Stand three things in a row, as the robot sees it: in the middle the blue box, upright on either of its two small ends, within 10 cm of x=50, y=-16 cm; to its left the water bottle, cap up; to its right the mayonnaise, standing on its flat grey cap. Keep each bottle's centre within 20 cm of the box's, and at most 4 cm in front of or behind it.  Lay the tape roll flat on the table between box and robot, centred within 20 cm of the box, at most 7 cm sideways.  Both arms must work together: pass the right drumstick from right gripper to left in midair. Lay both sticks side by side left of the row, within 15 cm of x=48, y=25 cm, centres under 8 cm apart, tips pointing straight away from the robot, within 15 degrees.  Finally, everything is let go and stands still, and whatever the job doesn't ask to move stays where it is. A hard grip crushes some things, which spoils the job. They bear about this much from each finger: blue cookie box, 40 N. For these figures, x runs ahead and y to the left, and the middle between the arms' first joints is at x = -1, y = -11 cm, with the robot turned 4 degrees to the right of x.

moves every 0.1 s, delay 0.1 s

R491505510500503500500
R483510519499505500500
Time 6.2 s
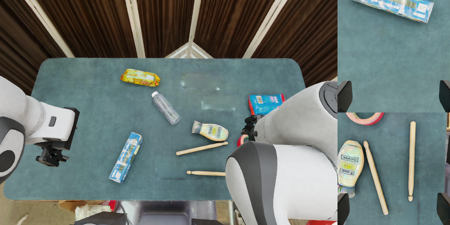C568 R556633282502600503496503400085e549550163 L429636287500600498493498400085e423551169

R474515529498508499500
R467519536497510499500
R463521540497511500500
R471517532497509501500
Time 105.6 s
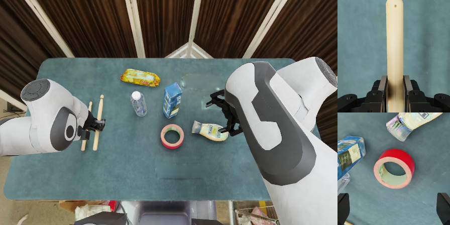C568 R540650311457590505541525412085e537544203 L429683311507600501400507499014e424544223

R516519500495515498500 L472529510499501505490
R516520500495515498500 L477535508499501505490
R517521500494516499500 L484540506499501504490
R520524500494518499500 L486547505499500504490
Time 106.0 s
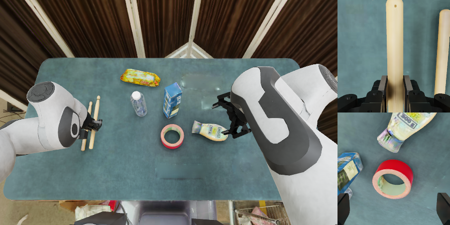C568 R545655311458590506529520407085e540543206 L422691314503600501400503500014e429547233

R516520500495515499500 L490539503499501503490
R520525500494518499500 L492535502
R525530500492521499500 L495529502
R520525500493518499500 L496520503
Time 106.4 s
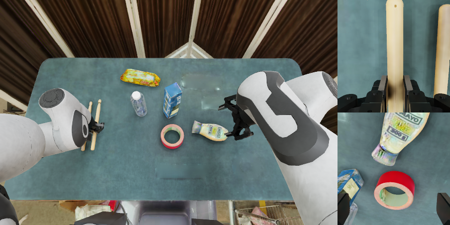C568 R552661311459591508515515402085e544543209 L421702314500600500400500500014e434551242

R522530500493519500500 L497515502e493507515
R524533501492521500500 L497512502e490505512
R520529501493518499500 L497508501
R519535501493519500500 L496505500
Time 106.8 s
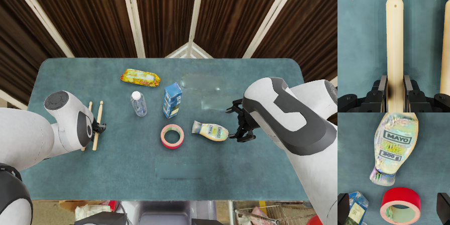C568 R559668311459591509498508400085e551544214 L421706315500600500400500500014e435553246

R518537502493520500500 L497503499
R516536502493519500500 L498502499
R507535501495515500500 L498502499
R500532502496510500500 L498501500e491500501
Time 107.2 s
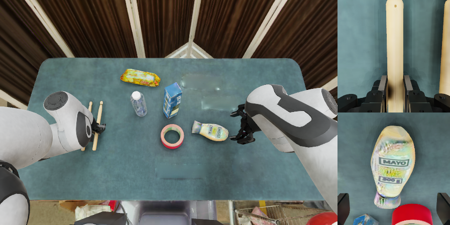C568 R564678312460591510482503402085e558546219 L420706315500600500400500501014e433554247

R495527502498507500500 L498501500e491500501
R494523502498506499500
R493519502499505499500
R493515502499504498500
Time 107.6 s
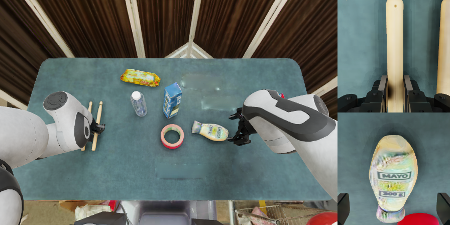C568 R563685312459590510479501402085e564548224 L419707315500600500400500501014e431554247

R493513501499504498500 L503499500
R494512501499504498500 L502499500
R494512501499504498500
R494512500499504498500
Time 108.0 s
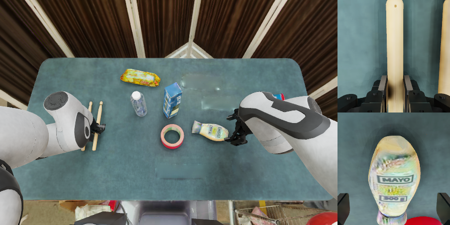C568 R562688313458590510478501403085e567549226 L420707315500600500400500500014e431554247

R496509500499504498500
R497507499499503498500 Le494499498
R498504499499503497500 Le494499498
R498503499499503497500e493499501
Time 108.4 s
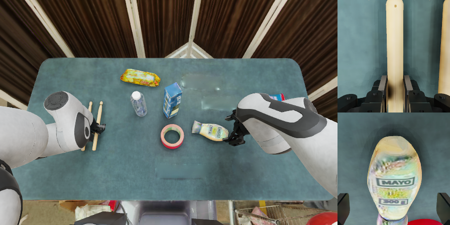C568 R561690313458590510477500403085e568550227 L420707315500600500400500501014e431554247

R498502499499503497500 L500498499
R499501499499503498500 L501498499
R499500499500503498500 L502498499
L502499498
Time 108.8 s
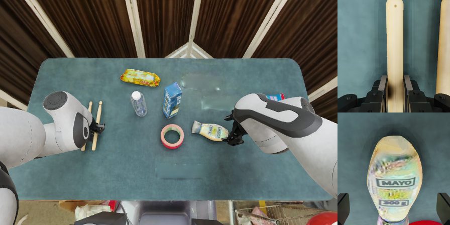C568 R560690313460591510476500403085e567550228 L420707315500600500400500500014e430554247

R501499497 L501500498
R501499497 L500500497
R501498498 L499500497
R500497499 L499500497
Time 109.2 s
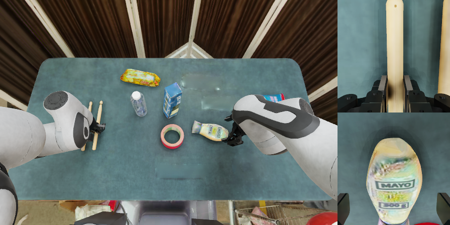C568 R561691313461591510475500403085e567550228 L420706315500600500400500500014e430554247

R499497500 L500500498
R499498500
hold
hold
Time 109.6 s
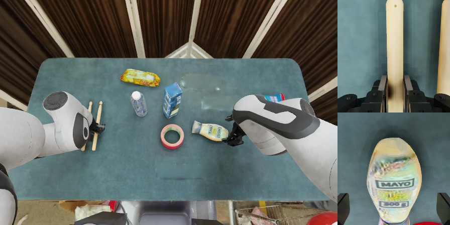C568 R561690313461592511474501403085e566549227 L420706315500600500400500500014e430554247

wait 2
R496509501
R492518502
R489525503
R487530505
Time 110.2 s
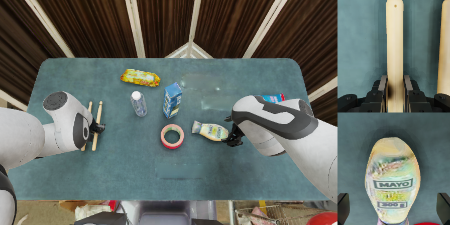C568 R559692312462592511474501403085e567550228 L420706315500600500400500500014e430553247

R488530506
R490528507
R492525507
R493523508
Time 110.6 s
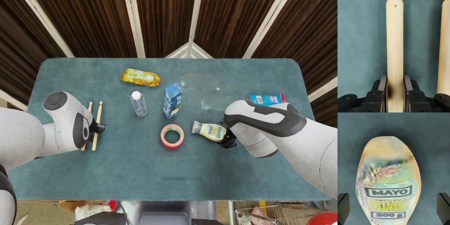C568 R556699312461592510474500403085e570553233 L420706315500600500400500500014e430553247

R494521509
R494520510
R495518510
R495517509
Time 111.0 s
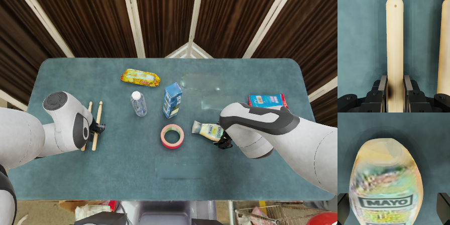C568 R554703313462592511474500404085e572555236 L420706315500600500400500500014e430553247

R496514508 Le495500500
R497511508 Le495500500
R499509507
R499507507 L498500500
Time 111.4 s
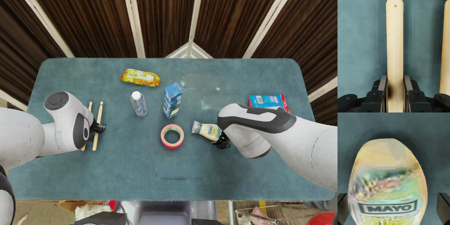C568 R554705313461592511474500404085e573557238 L420707315500600500400500501014e429553247

R500506507500499501460 L498500500500499500524
R500506507500499501460 L499500500500500500524
R500506506500499501460 L500500500500500500523
R499506503500499501460 L500500500500500500514
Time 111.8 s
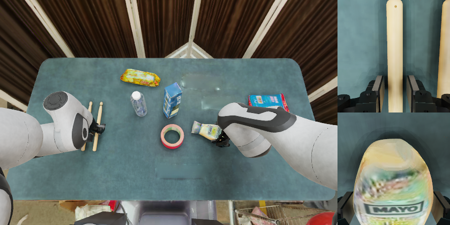C568 R554705314461592511474501403072e574557238 L420707315500600500400500500033e429553247

R499506503499500501460 L500500500500500500505
R499506503499500501460
R499506503
R499506502
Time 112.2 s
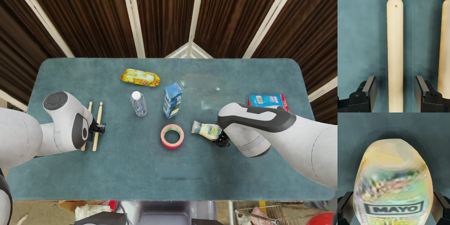C568 R554705314461592511474501403072e574557238 L420706315500600500400500500038e428553247

R499506502
R499506502
R499506502
R499506502
R499500502 L500489500
R499494502 L500477500
R499480502 L500458500
R499466502 L499443499
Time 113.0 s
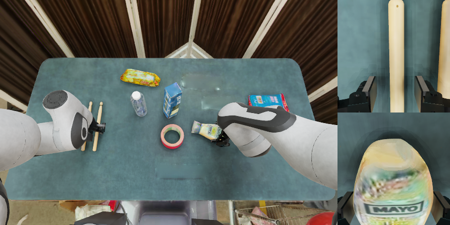C568 R554704314461591511475501403072e573556237 L420703315500600499400500501038e428551242

R500447501 L499434498
R501430500 L501430497
R501439498 L503450496
R501454495 L504470495
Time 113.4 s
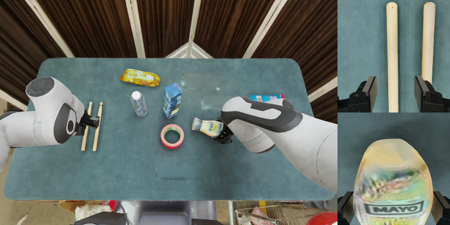C568 R554693316460591510476500403072e569553233 L419684316500600500400500500038e425546230

R499472493 L504490495
R498486490 L504501495
R498492490 L503505497
R498492491 L503504499
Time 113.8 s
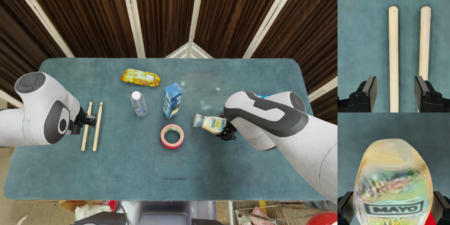C568 R554688316461591510476501403072e564549228 L419681314500600500400500500038e424544224

R499491494 L502502501
R500491497 L501502502
R500493498 L500501502
R500496499 L499501502
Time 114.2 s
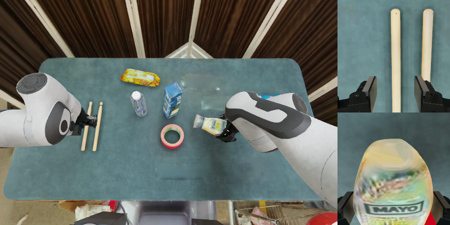C568 R554686315460591510474500403072e563548226 L420681314500600500400500500038e424544224

L499501502
L499501502
R500503501 L500501502
R500502502 L500500503
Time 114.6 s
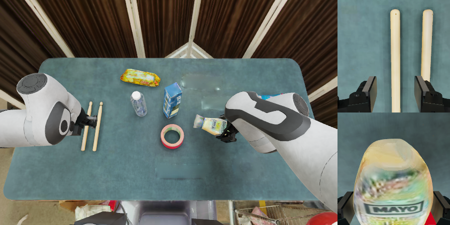C568 R554686314461591510474500403072e562548225 L420681314500600499400500500038e424544224

R500502502 L500500503
R500502502 L500500503
R500502502 L500500503
R500502502 L500500502
R500502502
R500502502
R500501503
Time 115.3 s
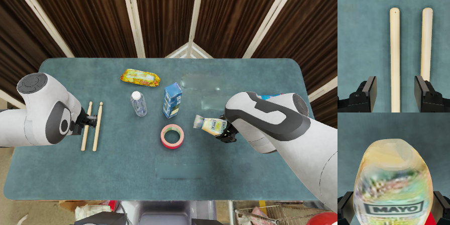C568 R553686314461591510474499403072e562548225 L420681315500600500400500500038e424544224

R501501503
R501500503
R501500503
R501500502
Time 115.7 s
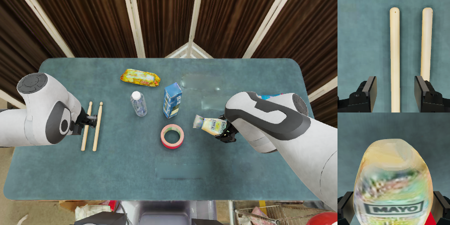C568 R553686314460591510474499403072e562548226 L420682315500600500400500500038e424545224

hold
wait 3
R500494501500502500490
R500487501499505501490
R499485503496512504490
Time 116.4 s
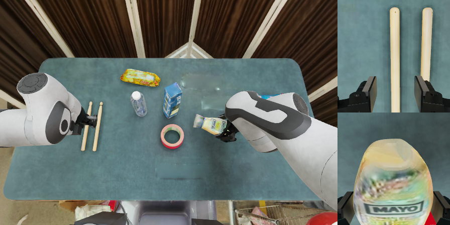C568 R553686315460591511473500404072e562548226 L420682315500600500400500500038e424545224

R497484504494519506490
R496484504492523509490
R495485504491524510490
R495486503490525510490
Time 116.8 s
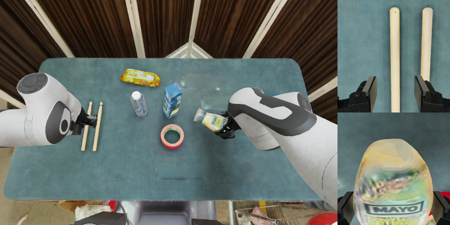C568 R553683318457589514455492411072e562548225 L420682315500600500400500500038e424545224

R495486504489525511490
R494487504489525511490
R494488505489525512490
R493488505488524512490
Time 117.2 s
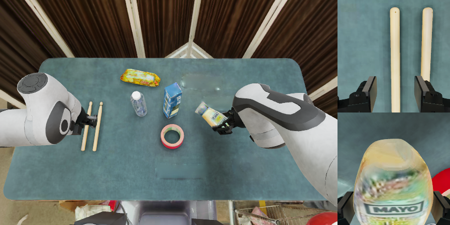C568 R552681320452586518436480426072e562548225 L420682315500600500400500500038e424545224

R493489505488524513490
R493490506488524513490
R493491507488524513490
R493492507487523514490
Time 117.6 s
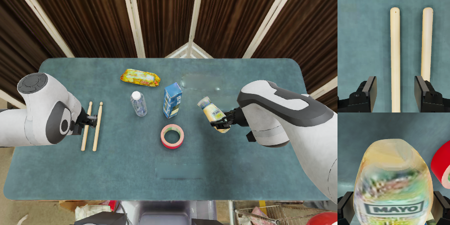C568 R552679322448583521423466446072e563548225 L420682315500600500400500500038e424545224

R493492507487523515490
R493492508487522515490
R493492508487522515490
R492492508486522515490
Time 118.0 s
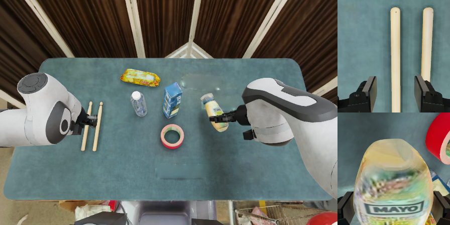C568 R551679324444579524419453466072e564549226 L420682315500600500400500500038e424545224

R492492508486522516490
R492491508486522516490
R493491508486521516490
R493491508485521516490
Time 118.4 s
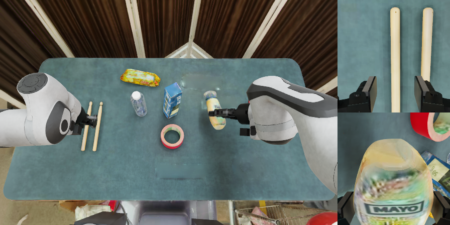C568 R550677326439575527421438494072e566549227 L420682315500600500400500500038e424545224

R493491509485520517490
R492491509485520517490
R492492509485520517490
R492492509485520518490
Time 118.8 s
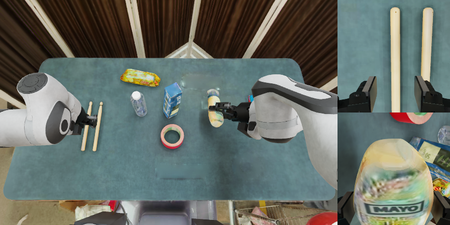C568 R549676328436571530430430516072e567550228 L420682315500600500400500500038e424545224

R492491508484519518490
R493491508484518518490
R493491509484518518490
R493491509484518518490
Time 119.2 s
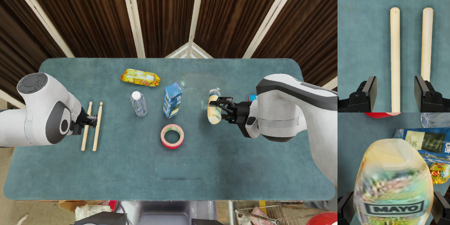C568 R548676331432565533449425542072e569551230 L420682315500600500400500500038e424545224

R492491509484518519490
R492491509483517519490
R492491509483517519490
R493491510483516519490
